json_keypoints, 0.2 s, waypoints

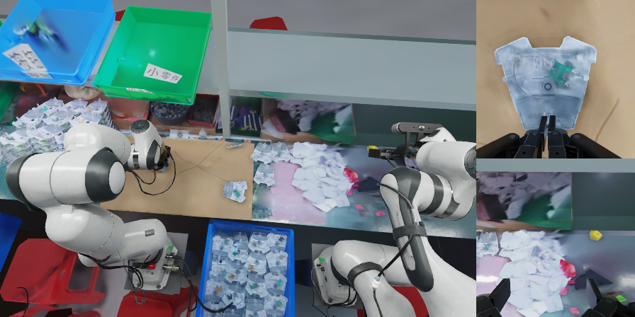R 346 -438 394, 48 0 -88, 1 -100 1, 90. L 386 411 40, 0 0 -100, 95 -32 0, 6. Camera -49 31 1155, 40 3 -91, 8 -100 0
{"right": {"points": [288.1, -437.5, 498.8, 345.4, -383.0, 393.2, 346.4, -492.6, 394.1]}, "left": {"points": [386.6, 410.7, 159.9, 398.7, 406.7, 39.9, 374.0, 415.0, 40.0]}}

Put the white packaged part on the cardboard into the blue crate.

{"left": {"points": [381.3, 405.5, 185.3, 390.4, 401.5, 65.3, 371.6, 408.2, 65.3]}}
